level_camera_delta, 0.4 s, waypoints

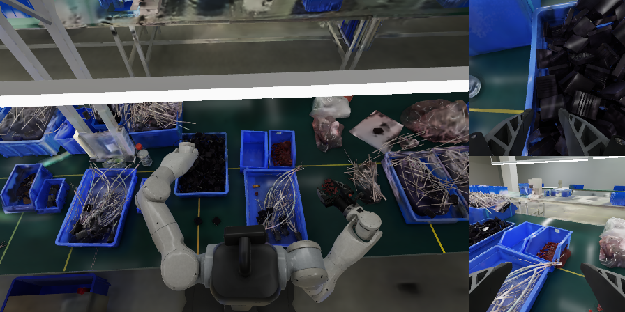R 415 1046 534, -41 28 87, 90 -1 43, 82. L -292 1192 786, -22 86 46, 97 22 5, 31. Camera 1321, -1 83 56, 100 1 0

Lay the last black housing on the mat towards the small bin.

L492509522500490495501
